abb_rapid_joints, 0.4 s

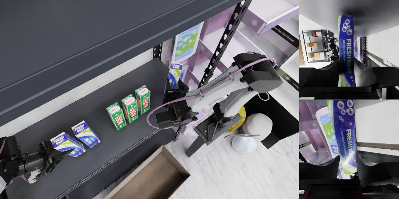R joints 67 86 40 -52 70 -72, 232 -296 143, 84 -42 -34, 49 86 15, 48. L joints -13 85 48 -37 47 -107, 244 194 119, 2 -76 -65, 100 -2 5, 34. Camera -60 40 795, 38 -27 -88, -58 -81 0
T_ROB_R: MoveAbsJ [66.6,86.1,39.8,-52.4,69.8,-71.7], vmax, fine, tool0;
T_ROB_R: g_MoveTo 48.0;
T_ROB_L: MoveAbsJ [-12.8,85.1,47.6,-36.7,47.3,-107.2], vmax, fine, tool0;
T_ROB_L: g_MoveTo 33.8;

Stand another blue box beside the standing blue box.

T_ROB_R: MoveAbsJ [66.4,92.1,36.9,-46.5,69.1,-71.2], vmax, fine, tool0;
T_ROB_R: g_MoveTo 13.2;
T_ROB_L: g_MoveTo 0.0;
